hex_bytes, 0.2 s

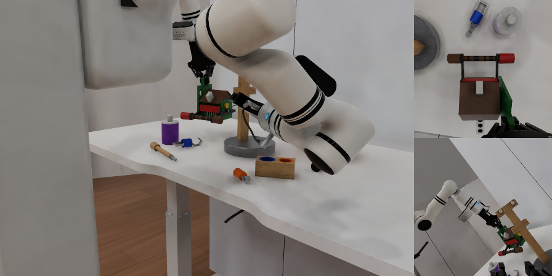R 77 122 800, -29 -2 96, 80 55 26, 36. L -7 107 1216, 18 94 28, -83 -1 56, 10. Camera 282, 0 24 97, 100 0 0

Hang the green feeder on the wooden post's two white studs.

8008008008008008007057897755ED86381790CFFF
